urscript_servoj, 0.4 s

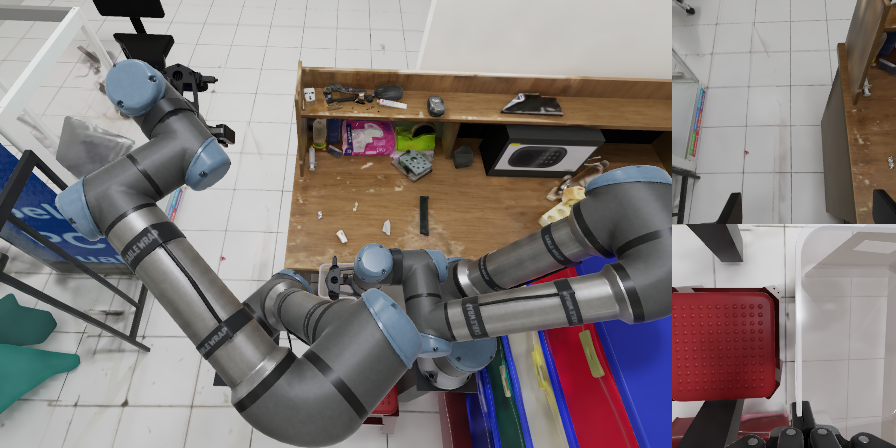R joints 3 -61 -151 -58 85 3, 149 -39 71, 9 0 -100, 100 -1 9, 3. L joints -44 -53 -109 -85 71 41, 374 336 441, 50 3 -87, 1 -100 -3, 87. Camera -191 44 1034, 52 -1 -86, 2 -100 2
servoj([0.0483, -1.0627, -2.6405, -1.0164, 1.4754, 0.0489]) # right
rq_move(246) # right
servoj([-0.7640, -0.9232, -1.9097, -1.4804, 1.2314, 0.7228]) # left
rq_move(2) # left

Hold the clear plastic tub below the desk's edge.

servoj([0.1173, -0.9950, -2.7048, -1.0230, 1.4731, 0.1137]) # right
rq_move(255) # right
